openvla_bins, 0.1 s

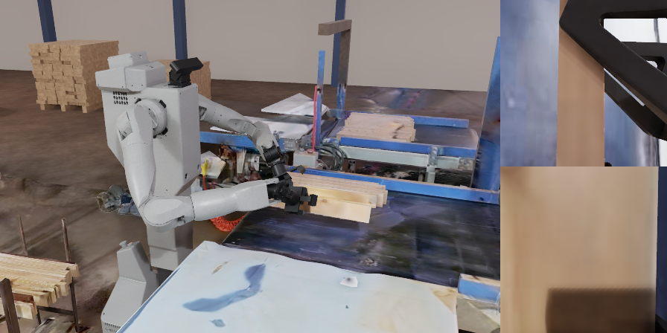R 225 154 1801, 61 30 73, -21 95 -22, 66. L 164 125 1834, 32 87 -37, -29 -28 -92, 18. Head -10 44. Camera 877, 0 -94 -34

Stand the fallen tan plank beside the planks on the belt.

128 128 128 128 128 128 151 128 128 128 128 129 127 12 128 128
